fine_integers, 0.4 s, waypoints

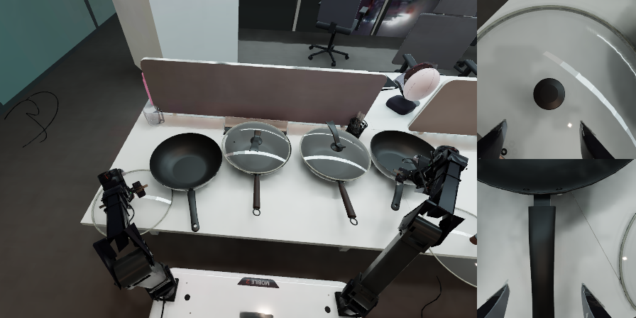R 397 -582 145, 28 -16 -95, -49 -87 0, 60. L 290 520 100, 46 35 -81, 61 -79 0, 61. Camera -113 72 874, 63 2 -78, 7 -100 2
39707,-58177,14453,29198,-7662,4802,6013,29026,52039,9986,-26714,-9064,-8546,6068

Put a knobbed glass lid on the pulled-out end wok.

39697,-58168,14470,29212,-7664,4779,6104,29325,52744,10304,-26564,-9025,-8829,6128
